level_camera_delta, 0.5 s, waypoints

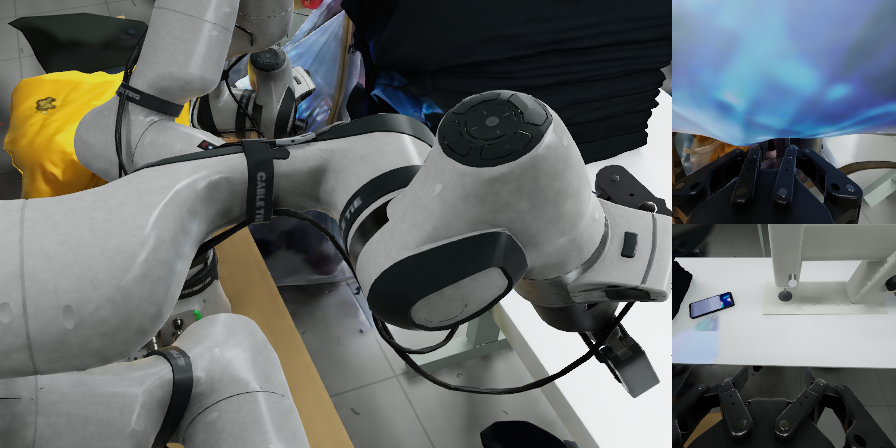R 264 560 445, 48 86 18, 34 1 -94, 89. L -131 971 1395, -1 86 51, 98 11 -17, 32. Camera 1465, 0 67 75, 100 0 0

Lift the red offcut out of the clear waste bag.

L498525510500500500501
